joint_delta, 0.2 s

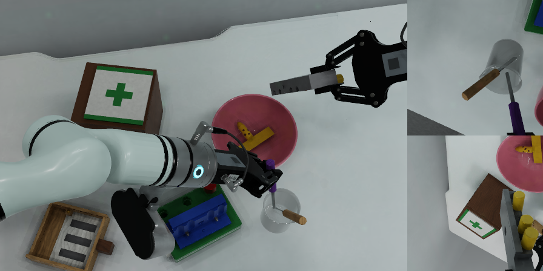R joints 26 70 -99 -59 125 81 57, 385 -201 298, 23 83 -52, -87 -7 -49, 18. L joints -56 -105 137 69 92 35 19, 329 -137 159, 8 -73 -68, 89 36 -28, 12. Camera 96 1 806, 42 -8 -90, -18 -98 0

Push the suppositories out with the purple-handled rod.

R500500500500500500500482 L538414470359413509681488
